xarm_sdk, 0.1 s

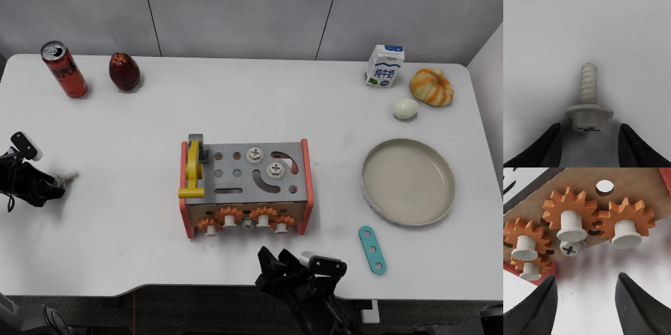R 159 -62 116, 77 42 -48, 6 -80 -60, 39. L 313 411 19, 22 -43 -88, -66 -73 19, 37. Camera -2 -5 851, 41 -1 -91, 3 -100 3
right.set_servo_cartesian([158.8, -61.7, 116.1, -128.8, -39.8, -34.3])
right.set_gripper_position(333)
left.set_servo_cartesian([313.3, 411.4, 18.6, 167.7, -25.9, -36.4])
left.set_gripper_position(319)

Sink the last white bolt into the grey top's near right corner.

right.set_gripper_position(326)
left.set_servo_cartesian([315.0, 410.3, 18.5, 167.7, -25.9, -36.8])
left.set_gripper_position(217)
